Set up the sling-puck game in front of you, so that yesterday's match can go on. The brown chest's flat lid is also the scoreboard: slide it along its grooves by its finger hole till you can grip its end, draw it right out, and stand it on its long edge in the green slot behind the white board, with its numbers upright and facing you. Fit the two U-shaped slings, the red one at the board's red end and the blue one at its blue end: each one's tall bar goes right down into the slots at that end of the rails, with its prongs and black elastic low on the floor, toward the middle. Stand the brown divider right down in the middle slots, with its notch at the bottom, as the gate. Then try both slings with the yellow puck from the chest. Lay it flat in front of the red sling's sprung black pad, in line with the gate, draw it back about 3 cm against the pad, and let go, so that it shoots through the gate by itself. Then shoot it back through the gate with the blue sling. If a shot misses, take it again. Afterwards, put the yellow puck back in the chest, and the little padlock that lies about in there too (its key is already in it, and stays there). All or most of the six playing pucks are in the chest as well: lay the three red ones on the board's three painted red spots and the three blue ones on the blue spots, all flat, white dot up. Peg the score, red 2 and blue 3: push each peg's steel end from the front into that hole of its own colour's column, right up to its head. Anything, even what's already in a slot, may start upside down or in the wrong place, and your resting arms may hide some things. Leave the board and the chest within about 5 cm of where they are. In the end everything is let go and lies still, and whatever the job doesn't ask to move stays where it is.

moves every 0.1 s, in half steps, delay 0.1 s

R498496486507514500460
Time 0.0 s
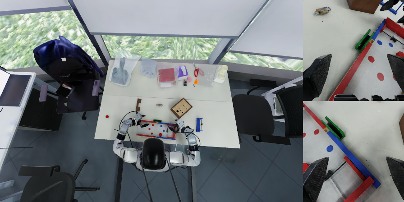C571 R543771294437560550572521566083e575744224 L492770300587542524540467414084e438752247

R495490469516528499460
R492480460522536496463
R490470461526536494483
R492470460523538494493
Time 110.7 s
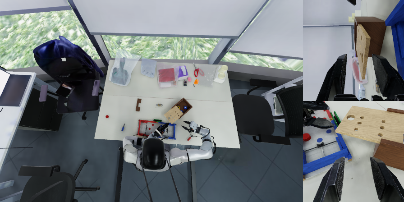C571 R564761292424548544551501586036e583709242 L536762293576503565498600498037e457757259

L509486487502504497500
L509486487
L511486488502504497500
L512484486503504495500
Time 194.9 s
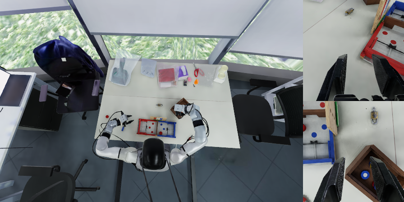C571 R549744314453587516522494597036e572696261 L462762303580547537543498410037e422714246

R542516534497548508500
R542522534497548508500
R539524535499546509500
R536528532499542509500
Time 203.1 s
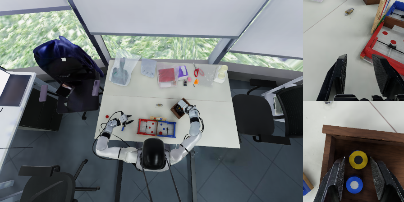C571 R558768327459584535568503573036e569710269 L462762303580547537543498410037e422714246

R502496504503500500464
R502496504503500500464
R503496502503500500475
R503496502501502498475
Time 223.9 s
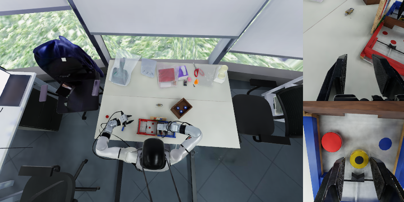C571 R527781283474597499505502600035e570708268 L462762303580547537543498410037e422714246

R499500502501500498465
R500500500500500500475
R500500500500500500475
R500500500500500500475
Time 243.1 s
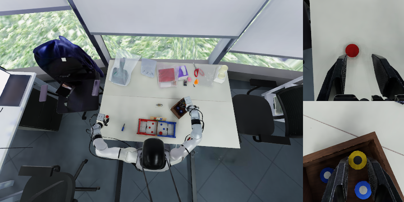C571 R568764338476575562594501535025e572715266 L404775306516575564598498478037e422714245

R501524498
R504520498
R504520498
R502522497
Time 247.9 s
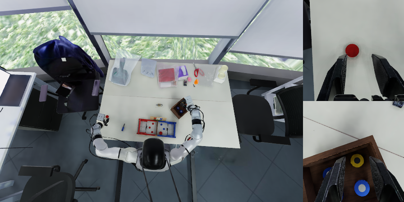C571 R569758337473575561592502538034e573712265 L404775306516575564598498478037e422714245

R528488456487476491500
R521492463489476492500
R522494469490480493500
R526492470493482493500
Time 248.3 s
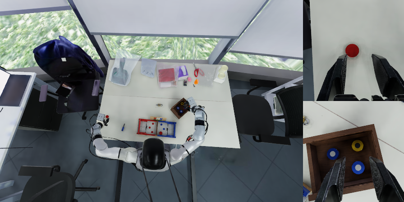C571 R573756330468580551586503551034e574709264 L404775306516575564598498478037e422714245

R522494476493486493500
R519494479495488494500
R514496488496492495500
R509504491498494496500
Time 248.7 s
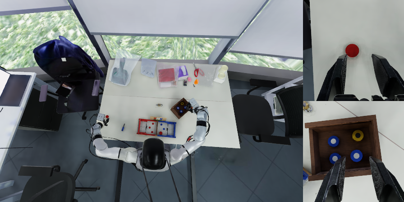C571 R575755326465582546582503557034e574708263 L404775306516575564598498478037e422714245

R508512496498496496500
R506516495498494496500
R507522493495494497500
R506516495
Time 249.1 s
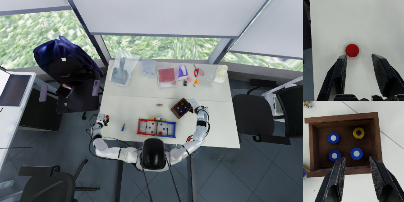C571 R575757326465583544580502560034e574709263 L404775306516575564598499478037e422714245

R505510496
R507504497
R505506496
R505504496
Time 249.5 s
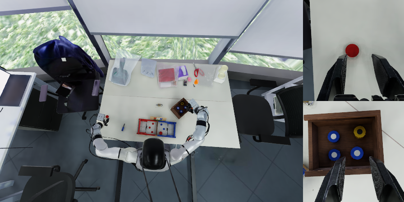C571 R576758325465583543579502561034e573710264 L404775306516575564598499478037e422714245

R505504496
R505504496
R505504496
R505504496
R505504496
R505504496
R505504496
R505506496
R505504496
R504504498
R504504498
R504504498
R504504498
R504504498
R504502498
R504504498
R504502498
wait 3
R499518504
R497532508
R493538510
R497522508
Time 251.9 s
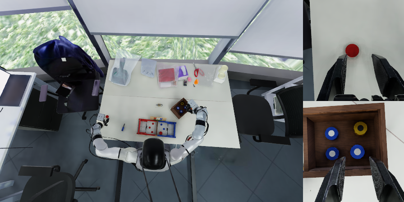C571 R576763325466584541579502561034e573712265 L404775306516575564598499478037e422714245

R493516510
R493514510
R493514510
R497508508
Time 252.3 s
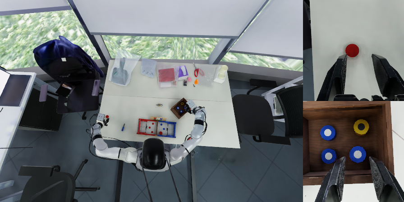C571 R575766327466584542579502561034e572714266 L404775306516575564598499478037e422714245

R498510506
R497514505
R496518502
R500514500
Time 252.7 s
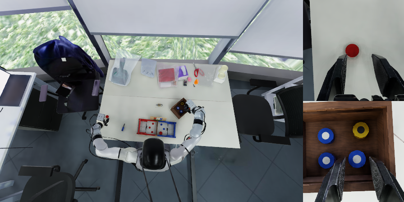C571 R574768328465584542579501562034e571716267 L404775306516575564598499478037e422714245

R501508498
R502506497
R503504495
R503504495
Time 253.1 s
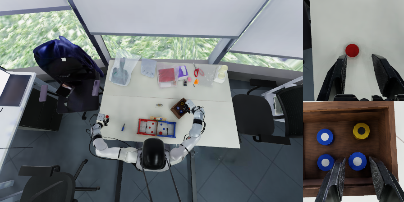C571 R574768328465583543579501562034e570716268 L404775306516575564598499478037e422714245

R503504495
R502504497
R503504495
R505504496
R503504495
R502504497
R502504497
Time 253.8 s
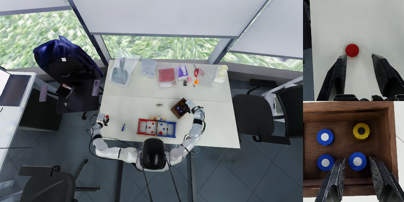C571 R574768328465583543579501562034e570716268 L404775306516575564598499478037e422714245

R504504498
R505504496
R505504496
R503504495
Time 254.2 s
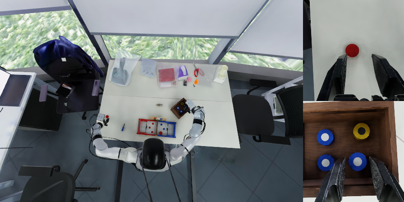C571 R574768328465583543579502562034e570716268 L404775306516575564598499478037e422714245

R505504496
R502504497
R505504496
R505504496
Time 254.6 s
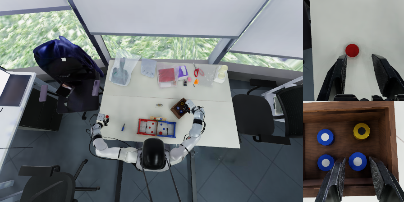C571 R574768328465583543579501562034e570716268 L404775306516575564598499478037e422714245

R505504496
R505504496
R505504496
R505504496
R505504496
R505504496498504499466
R505504496498504499466
R502504497497502500475
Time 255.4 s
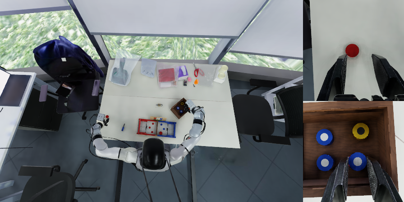C571 R574768328466583543579501561025e570716268 L404775306516575564598499478037e422714245

R502504497497502500476
R502504497497502500476
R503504495
R503504495
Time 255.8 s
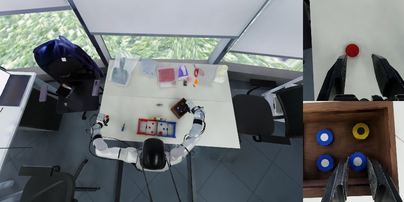C571 R574768328465583543579501561025e571716268 L404775306516575564598499478037e422714245

R503504495
R502504497
R503504495
R503504495
R502504497
R503504495
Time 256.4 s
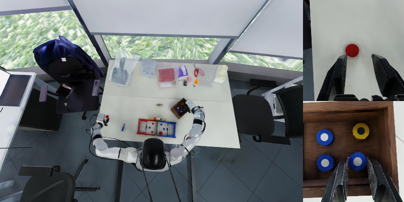C571 R574768328465583543579501561025e571716267 L404775306516575564598499478037e422714245

R502504497
R502504497
R503504495
R503504495
R502504497
R503504495
R503504495
R503504495
R503504495
R503504495
R503504495
R503504495
R502504497
R502504497
R503504495
R503504495
R502504497
R502488497
R502470497
R499454494
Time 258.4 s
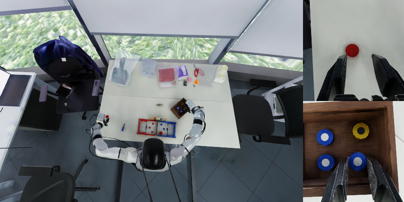C571 R574766328466584543580502560025e571715267 L404775306516575564598499478037e422714245

R495444497
R480462486502498497490
R468482480503496492490
R453494469505496493490
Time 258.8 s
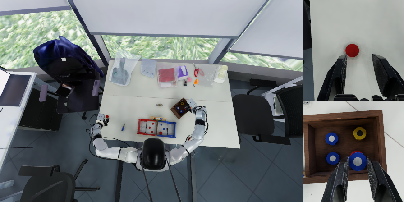C571 R575760325470585544581499559025e574709263 L404775306516575564598499478037e422714245

R435496471506494495490
R428496464510492497490
R423500456510492497490
R421500449512492501490
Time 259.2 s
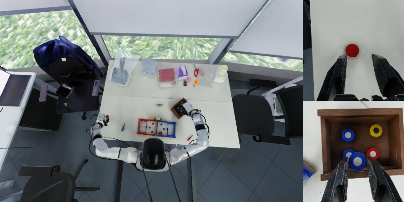C571 R566760318473584546579493561025e579706254 L404775306516575564598499478037e422714245

R418498447512492504490
R431496459511494505490
R431494459512494511490
R433494453513494516490
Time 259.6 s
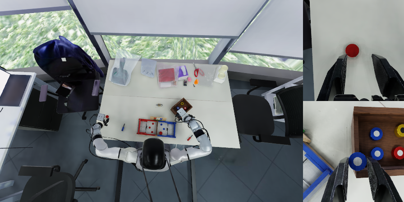C571 R555761308470581550578490562025e581704245 L404775306516575564598499478037e422714245

R430494446513494519490
R427494444513496524490
R429496441512498528490
R434496441511498530490
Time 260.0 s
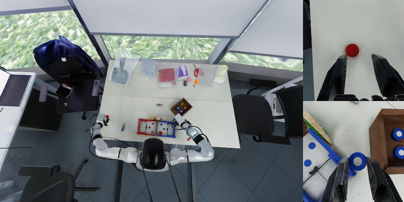C571 R545761298461574555579496561025e582702239 L404775306516575564598499478037e422714245

R427498444508500530490
R426502445505502531490
R432504450504502529490
R430512471498506516490
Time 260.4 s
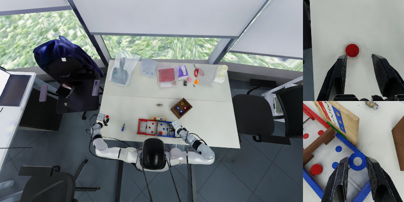C571 R536762290452566558580506559025e582703238 L404775306516575564598499478037e422714245

R426516487494506505490
R441516493490504500490
R467518506491504489490
R476516517493502483490
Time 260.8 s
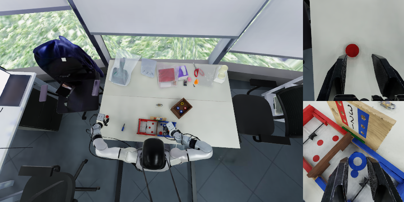C571 R525765290454568557582507557025e582709247 L404775306516575564598499478037e422714245

R472516519491500481490e486538558
R489514516493504483490e487530542
R490514510497502490490
R494512508
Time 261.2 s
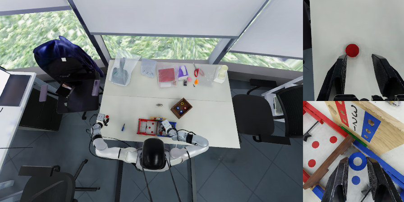C571 R523768293461574555583502556025e580713253 L404775306516575564598499478037e422714245

R494514505501500498490
R495512504
R493514503501498498490
R493514503
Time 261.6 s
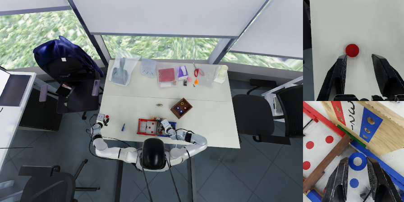C571 R523771294463575554583501555025e579716255 L404775306516575564598499478037e422714245

R492508501
R496504499
R494498498
R492498497
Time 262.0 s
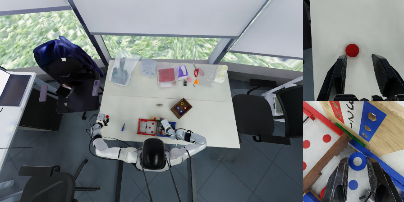C571 R523773294463575554583501555025e579717256 L404775306516575564598499478037e422714245

R492496497
R491496499
R491496499
R491496499
R492496497
R492496497
R492496497
R492496497
R494496498
R492496497
R492496497
R492496497
R492496497
R494496498
R496498499
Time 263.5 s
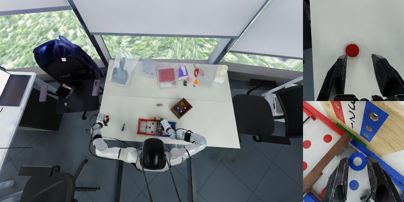C571 R522773294463575554583501556025e579717256 L404775306516575564598499478037e422714245

hold
hold
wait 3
R498510499
R498520499
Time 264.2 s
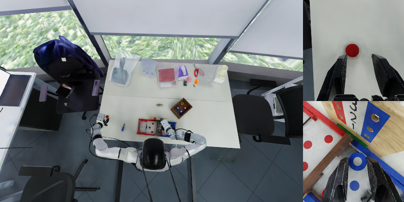C571 R522773294462575555583501556025e579718256 L404775306516575564598499478037e422714245

R502526501
R503524502
R503520502
R503518500
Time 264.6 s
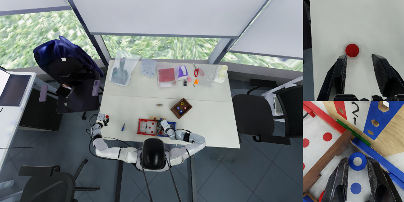C571 R521777294462575555583501556025e578720256 L404775306516575564598499478037e422714245

R504518501
R503518500
R503514500
R503508500
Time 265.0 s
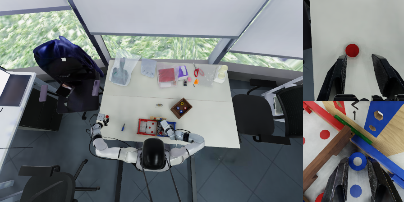C571 R521779294462575555583501556025e578722256 L404775306516575564598499478037e422714245

R503504500
hold
hold
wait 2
R501502498498500499514
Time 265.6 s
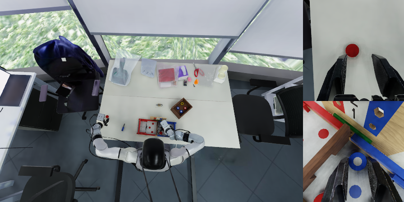C571 R522780294462575555583501556025e578722256 L404775306516575564598499478037e422714245

R500500500498500499508
R500500500498500499506
hold
hold
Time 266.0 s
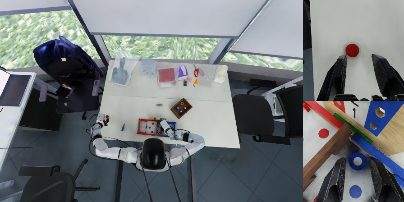C571 R522780294462575555583501556033e578722257 L404775306516575564598499478037e422714245

hold
hold
hold
hold
